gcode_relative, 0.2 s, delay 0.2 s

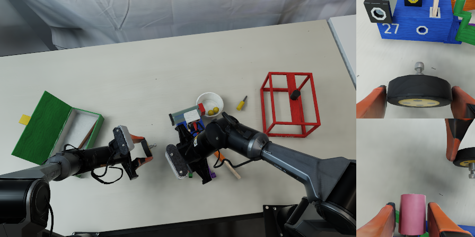R 189 -10 127, -3 44 -90, 94 33 13, 24. L 258 99 64, 24 -77 -60, -96 -29 -1, 57. Camera 9 -5 867, 39 -1 -92, -12 -99 -4

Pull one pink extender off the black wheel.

T1 G91 G1 X-38.6 Y9.3 Z14.6 A4.9 B-1.6 C2.1 S0.2
T2 G91 G1 X9.8 Y-36.1 Z-12.8 A1.6 B-0.2 C-2.4 S15.8
